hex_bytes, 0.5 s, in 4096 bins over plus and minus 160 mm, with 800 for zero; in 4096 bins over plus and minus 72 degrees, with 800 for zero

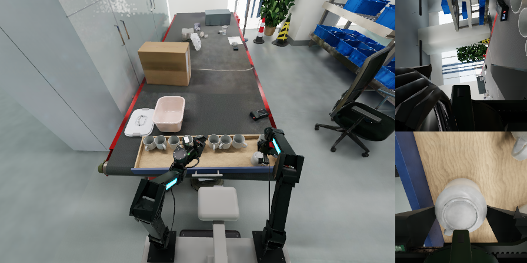R 372 893 514, -10 100 2, 18 0 98, 76. L 20 685 499, 67 -2 74, -12 98 13, 87. Camera 959, -2 77 64, 100 3 0

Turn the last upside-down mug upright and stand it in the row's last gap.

ADF7BD36664A85B6279D881A80881D7FD8027F6000
